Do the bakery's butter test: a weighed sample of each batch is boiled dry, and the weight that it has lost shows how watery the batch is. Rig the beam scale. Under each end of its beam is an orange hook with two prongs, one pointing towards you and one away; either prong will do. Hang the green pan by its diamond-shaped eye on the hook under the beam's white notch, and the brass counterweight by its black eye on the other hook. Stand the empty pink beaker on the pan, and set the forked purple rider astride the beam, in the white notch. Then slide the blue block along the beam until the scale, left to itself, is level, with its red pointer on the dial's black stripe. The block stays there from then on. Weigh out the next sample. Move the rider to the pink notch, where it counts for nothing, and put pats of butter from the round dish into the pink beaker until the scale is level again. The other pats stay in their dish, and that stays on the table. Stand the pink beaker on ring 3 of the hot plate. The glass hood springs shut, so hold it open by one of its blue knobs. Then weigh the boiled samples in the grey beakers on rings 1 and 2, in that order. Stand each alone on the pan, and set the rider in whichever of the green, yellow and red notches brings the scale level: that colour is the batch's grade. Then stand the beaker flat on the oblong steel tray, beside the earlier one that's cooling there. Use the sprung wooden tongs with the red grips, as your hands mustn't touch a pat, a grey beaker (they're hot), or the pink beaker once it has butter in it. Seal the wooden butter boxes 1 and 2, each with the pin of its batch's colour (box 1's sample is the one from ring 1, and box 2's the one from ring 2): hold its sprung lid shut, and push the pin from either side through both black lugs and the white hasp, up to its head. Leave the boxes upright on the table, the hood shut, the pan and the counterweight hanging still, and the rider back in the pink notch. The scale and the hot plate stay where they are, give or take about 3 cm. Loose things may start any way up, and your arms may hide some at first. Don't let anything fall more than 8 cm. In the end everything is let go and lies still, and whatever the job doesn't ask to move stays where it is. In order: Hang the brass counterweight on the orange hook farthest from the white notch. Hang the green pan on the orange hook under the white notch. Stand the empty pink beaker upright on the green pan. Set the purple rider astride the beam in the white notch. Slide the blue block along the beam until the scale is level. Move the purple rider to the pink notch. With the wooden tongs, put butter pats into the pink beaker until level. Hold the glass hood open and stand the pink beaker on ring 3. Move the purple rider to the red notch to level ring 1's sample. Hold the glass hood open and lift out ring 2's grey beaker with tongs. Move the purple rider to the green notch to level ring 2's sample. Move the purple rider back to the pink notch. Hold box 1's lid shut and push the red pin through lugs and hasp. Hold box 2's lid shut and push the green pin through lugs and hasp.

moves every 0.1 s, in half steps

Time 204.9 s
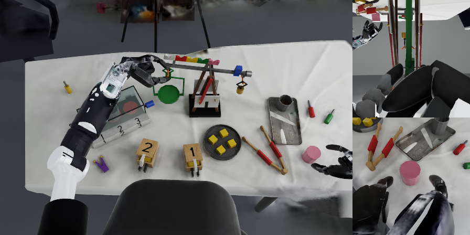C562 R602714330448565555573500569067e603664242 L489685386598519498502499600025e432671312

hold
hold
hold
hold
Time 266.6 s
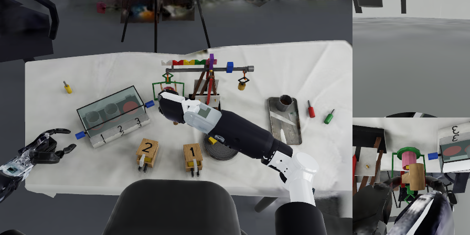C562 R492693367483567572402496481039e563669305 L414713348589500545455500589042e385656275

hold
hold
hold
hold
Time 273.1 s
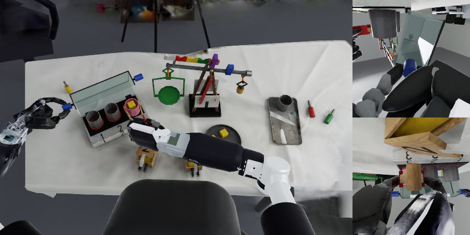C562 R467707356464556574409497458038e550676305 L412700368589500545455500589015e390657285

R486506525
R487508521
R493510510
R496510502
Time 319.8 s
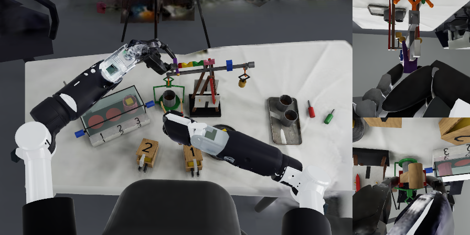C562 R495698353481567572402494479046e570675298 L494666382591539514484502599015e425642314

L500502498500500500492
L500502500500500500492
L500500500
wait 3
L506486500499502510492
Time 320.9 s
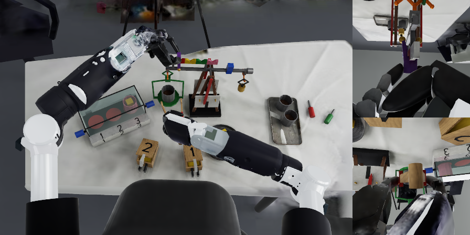C562 R495698353481567572402495479046e570675298 L497659382582556510488500599015e433634314

L514440501504504524492
L550464501503502514492
L584492501
L578516497
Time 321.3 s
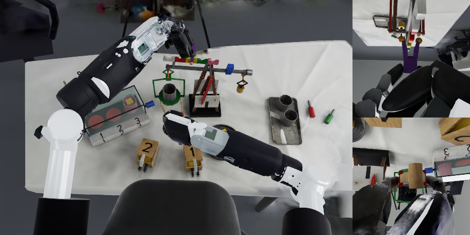C562 R495698353481567572402495479046e570675298 L508654383578562510489499599015e444630315

L554522499
L526526500
L508526499
L498522500
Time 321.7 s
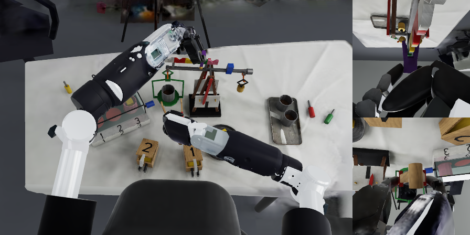C562 R495698353481567572402495479046e570675298 L513659382577562510489498599015e448633316

L496520500
L494512500e496494498
L494506500e498488498
L496502500502502504514
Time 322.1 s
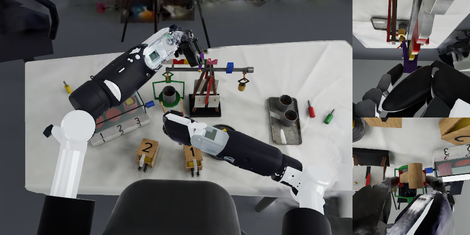C562 R495698353481567572402495479046e570675298 L512662383578562510489499599015e447632316

L500500500502502502513
L502498498500500500509
hold
hold
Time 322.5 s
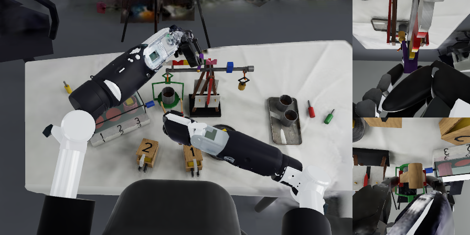C562 R495698353481567572402495479046e570675298 L512662383577562510489499599016e447632316

hold
L500498500502500500525
L500498500502500500525
L500498502500500500513
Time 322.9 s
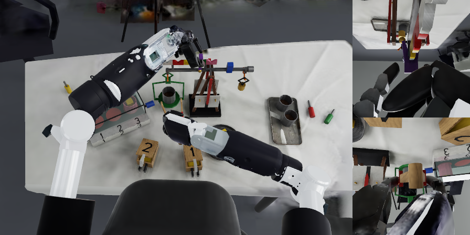C562 R495698353481567572402495479046e570675298 L512662382578562510489498599035e447632316

L500498502500500500505
hold
hold
hold
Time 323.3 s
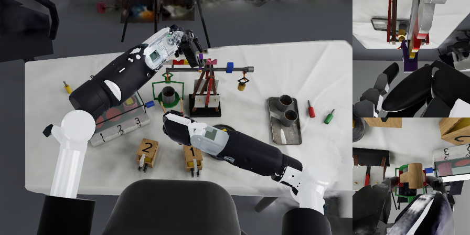C562 R495698353481567572402495479046e570675298 L512662382578562510489498599036e447632316

hold
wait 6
R498512506 L498502498
R499524510500498498500 L498504498
R493522518 L498504498
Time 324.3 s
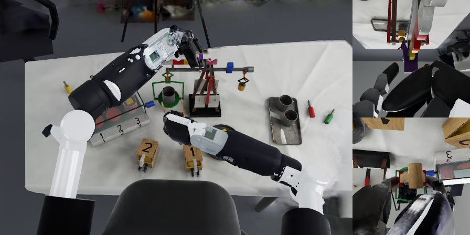C562 R495701355482568571402496479046e569675299 L512662382577563510489498599036e447632316

R492516529
R490506531
R490502531
R488498529
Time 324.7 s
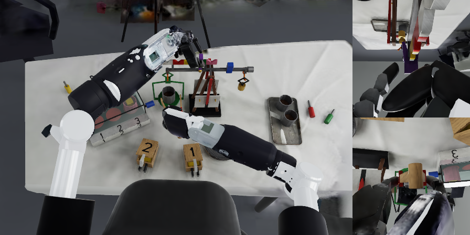C562 R494704361482568571402496479046e566674301 L512662382577563510489498599036e447632316

R490498527
R490498525
R492498527 Le504488498
R491494517500498502491 Le506486496
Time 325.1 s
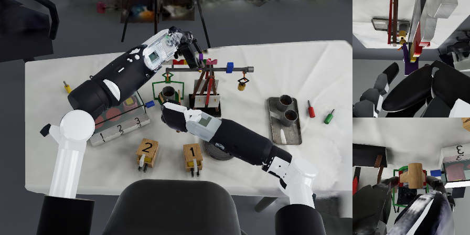C562 R493704366482568571402496479046e563673303 L511662382578562510489499599036e447632316

R492494506500498502491
R492494501500498502473 L502500500500502500496
R492496499500500502476
R492496499500500502468 L500500500500500500479
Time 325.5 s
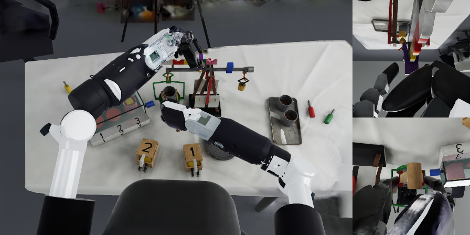C562 R493704366481568571402495479037e563673303 L512662382577563509490498599036e447631315

R494496500500498500468 L500498500500500500480
R496496500500498500468 L500498500500500500494
R496494500
R496496500
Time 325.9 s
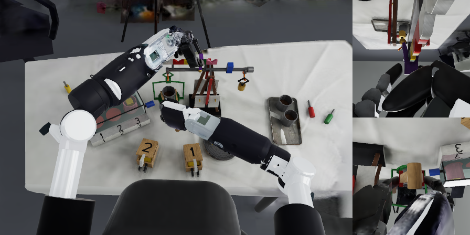C562 R492704367481568571402495478037e562673303 L512662382577563509489498599018e447631315

hold
hold
L500500500500500500484
L500500500500500500484
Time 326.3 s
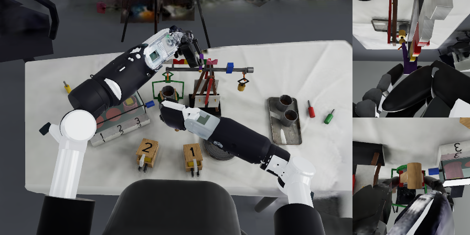C562 R492703366481568571403495478037e562673303 L512662382577563510489498599015e448630315

L500500500500500500492
L500500500500500500492
L500500500500500500492
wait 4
R500484500 L506484500500494504492
R500468500 L512468501503488510492
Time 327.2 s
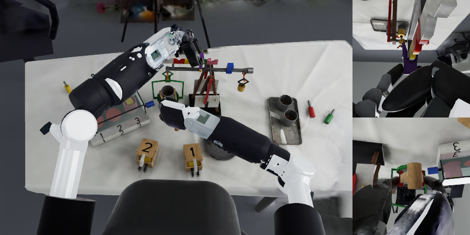C562 R492701366480568570403495478037e563672303 L512660382576564512486498599015e449630315

R505464486 L520458501503492508492
R508470471 L524460498
R513486451 L534488500
R516498437 L544512501
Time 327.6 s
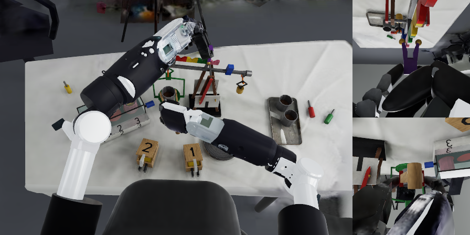C562 R492696361480568571403495478037e566672302 L517654382574566515484496599015e455627314

R520504431500502500490 L530530498
R521504428 L508534499
R556506430496514506490 L500530500
R588510434493524510490 L500526500
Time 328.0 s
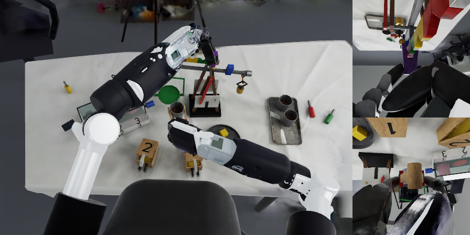C562 R501695345483568572402492484037e577675293 L521660382574566515484496599015e458631314

R611514443493530508490 L500516498
R617512448493532508490 L498508498e502492498
R622512458494534506490 L498502500500498500515e504488496
R624514464496534502490 L498500502502500504515
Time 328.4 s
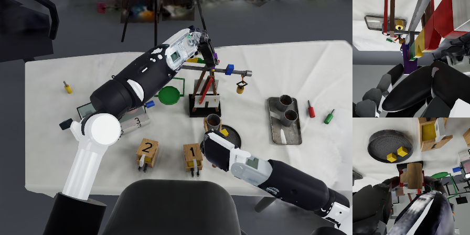C562 R524697335494569572401485507037e592673275 L521662382574566515483497599016e458630314

R626514472496532498490 L500500500500500502531
R627512480498530496490 L500500500500500500524
R628510492500528494490 L500502500500500500513
R626512498497526490490 L500502500500500500505
